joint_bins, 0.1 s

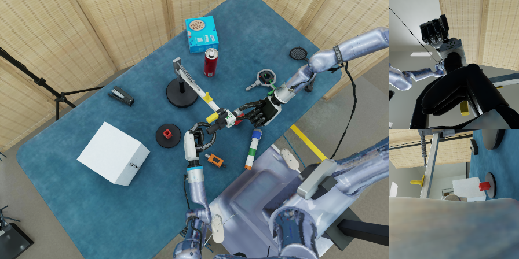R joints 59 -62 17 -96 -28 -25 111, 357 -62 156, 72 69 -3, -12 8 -99, 69, tips -29 83 127, -43 137 141, -31 76 72, -48 78 65, -63 79 55. L joints -34 -105 -8 -65 94 69 -68, 379 59 161, -12 -94 33, 99 -9 9, 27, tips 10 94 114, 31 116 139, 28 79 84, 44 75 72, 59 76 62. Camera 242 261 920, 22 -19 -96, -65 -76 0

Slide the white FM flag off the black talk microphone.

130 128 128 128 130 128 129 165 128 128 128 128 128 128 128 128 128 128 128 128 128 128 128 128 128 128 128 128 128 128 1 128 128 128 128 128 128 128 128 128 128 128 128 128 128 128
